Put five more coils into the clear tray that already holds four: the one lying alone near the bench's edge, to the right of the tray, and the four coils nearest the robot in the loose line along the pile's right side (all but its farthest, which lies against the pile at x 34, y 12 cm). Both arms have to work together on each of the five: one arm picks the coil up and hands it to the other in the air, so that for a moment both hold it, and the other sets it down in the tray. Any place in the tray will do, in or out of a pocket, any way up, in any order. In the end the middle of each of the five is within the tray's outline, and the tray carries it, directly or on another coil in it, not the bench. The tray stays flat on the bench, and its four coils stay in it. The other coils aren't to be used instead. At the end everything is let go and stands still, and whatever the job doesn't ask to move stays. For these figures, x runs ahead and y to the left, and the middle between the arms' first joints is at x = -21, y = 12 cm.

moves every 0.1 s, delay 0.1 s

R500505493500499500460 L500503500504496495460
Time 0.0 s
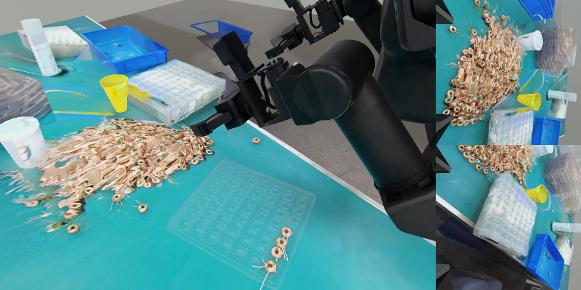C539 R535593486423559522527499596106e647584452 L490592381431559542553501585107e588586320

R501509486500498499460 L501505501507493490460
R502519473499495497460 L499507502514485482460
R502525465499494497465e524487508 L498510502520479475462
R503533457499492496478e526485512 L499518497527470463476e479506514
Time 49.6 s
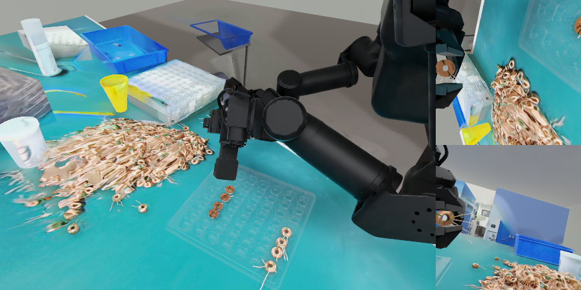C539 R495611411425489434476596511020e615588463 L497614408477559577403477489038e582587323

hold
hold
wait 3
L502501500501500500471
L502501501501500500471
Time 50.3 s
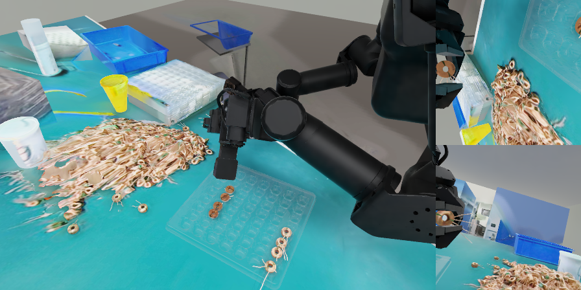C539 R495611411425490434476596512020e615588464 L497614409477559578403477489034e582587323

L501502499500499500481e496498491
L501502499500500499490e495498491
L501501499499500500490
L501501500499500500490
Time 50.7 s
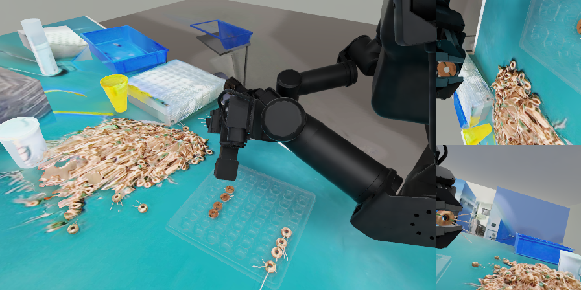C539 R495611411425490434476596512020e615588464 L497614409477558578403477489020e581587321

hold
hold
hold
R500499500500500500521
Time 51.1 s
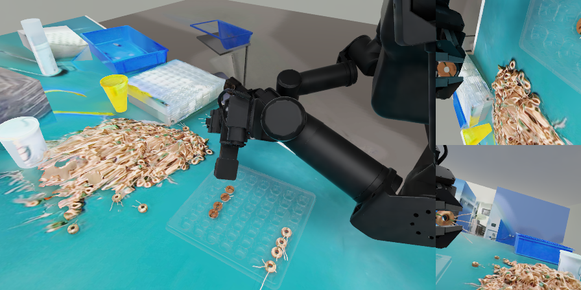C539 R495611411425490434476596512020e615588464 L497614409477558578403477489020e581587321

R500499500500500500521
R500500500500500500516
R501502499500500500505
R501502499
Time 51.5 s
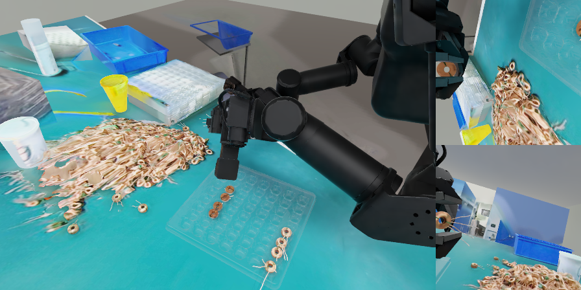C539 R495611411425489434476596512039e615588464 L498615409478559578403477489020e581587321

R501502499
hold
R500499509 L500501494496503503490
R499496519 L500501488491506506490
R497489538 L503504482483512512490
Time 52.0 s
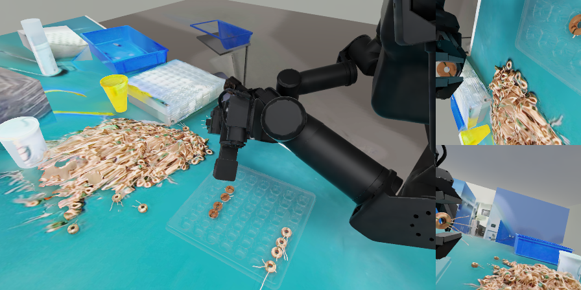C539 R495611413425490434476596512040e615588465 L498616407478562575404474493020e579586318

R496485549 L505506478477516517490
R495485552 L508511477471520520490
R495486547 L511515478468523522490
R497491532 L514518483467525523490
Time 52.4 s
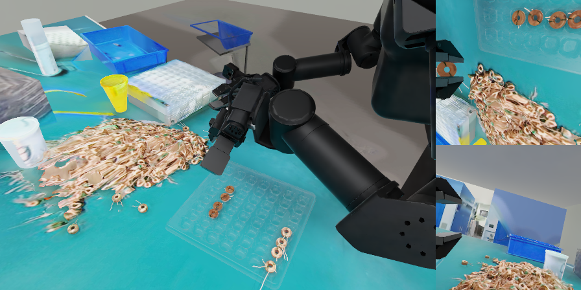C539 R494606431425489434476596511040e614585474 L499620396475581553416455529020e570581306

R498494520 L516521485466525523490
R500497508 L517524489466524522490
R499498504 L517527491466524522490
L516530495466524522490
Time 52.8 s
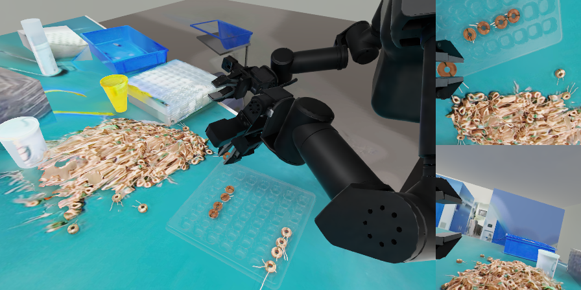C539 R493604438425490434476596512040e613583478 L504629389457588519451459577020e562577302

L515532496465523522490e507512517
L512529500472519518490e512513518
L510526501478515513490
L506518500487509508490
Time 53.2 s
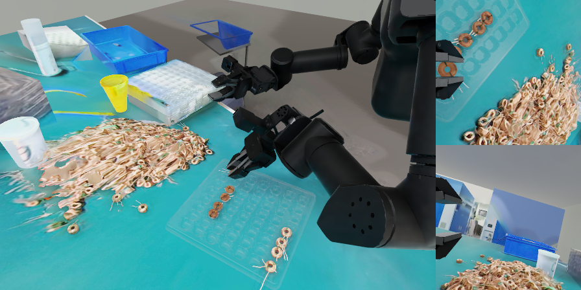C539 R493604438425490434476596512040e613583478 L508640387434575497487491599020e563580307

L502510503495504503490e510506508
L500506503e513505506
L500505500
L500503500
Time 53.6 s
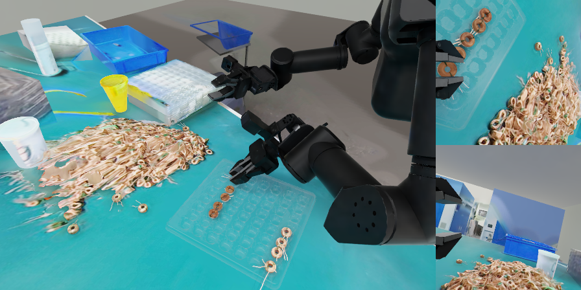C539 R493604438425489434476596512040e613583478 L509644387430571496493500600020e566582310

hold
hold
hold
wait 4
L500500500500500500521
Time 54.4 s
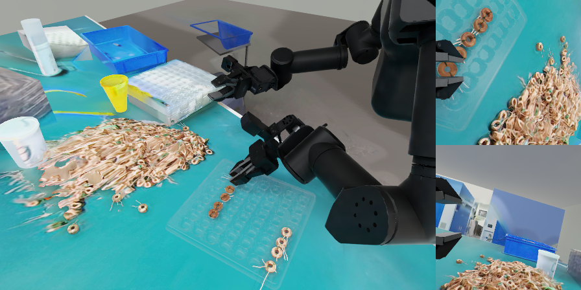C539 R493604438425489434476596512040e613583478 L510645387430571495493499600020e566582310

L500500500500500500521
L500500500500500500516
L500500500500500500505
hold
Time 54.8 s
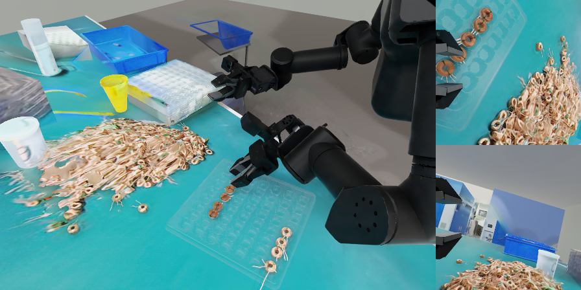C539 R493604438425489434476596512040e613583478 L510645387430571495493499600039e566582310

hold
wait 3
L501493500
L502486500
L508474500
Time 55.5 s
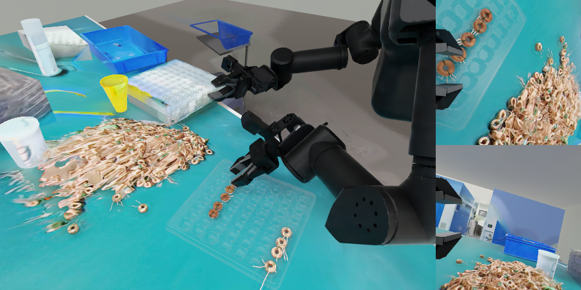C539 R493604438425489434476596512040e613583478 L510644387430571495493500600040e566582310

L514466500e517498494
L520462502e526499495
L524462501
L519470501
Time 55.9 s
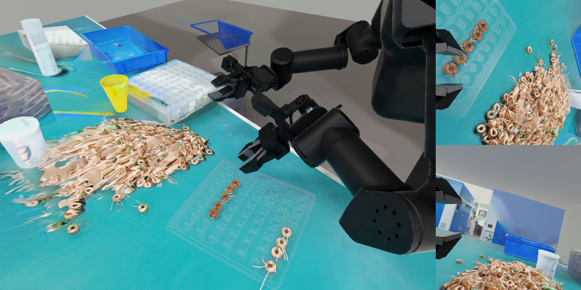C539 R493604438425489434476596512040e613583478 L516630388430571495493500600040e572581307

L514479502e524500502
L508491501e522501503
L504498499
hold
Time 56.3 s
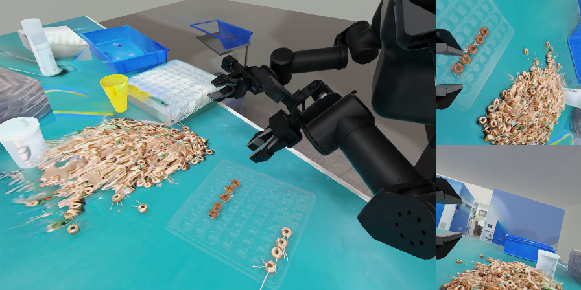C539 R493604438425489434476596512040e613583478 L521623388430571495493500600040e579581307

hold
hold
hold
hold
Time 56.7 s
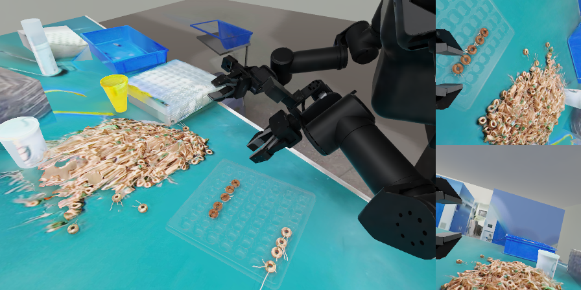C539 R493604438425489434476596512040e613583478 L521623388430571495493499600040e579581307

hold
hold
hold
hold
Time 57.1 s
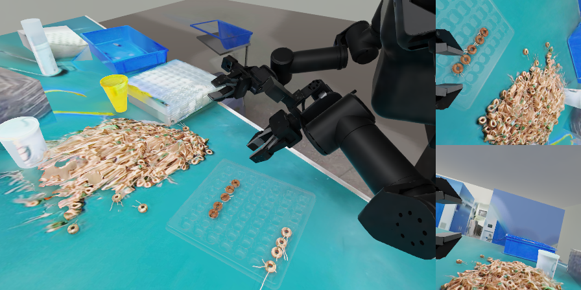C539 R493604438425489434476596512040e613583478 L521622388430571495493499600040e579581307

hold
hold
hold
hold
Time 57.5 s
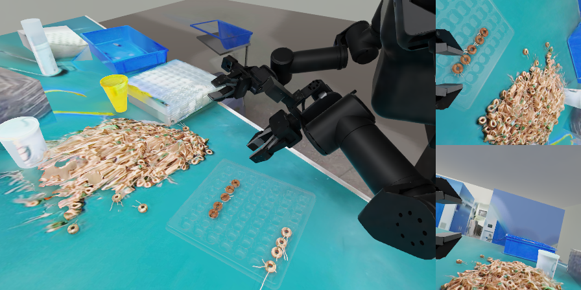C539 R493604438425489434476596512040e613583478 L521622388430571495493499600040e579581307

done
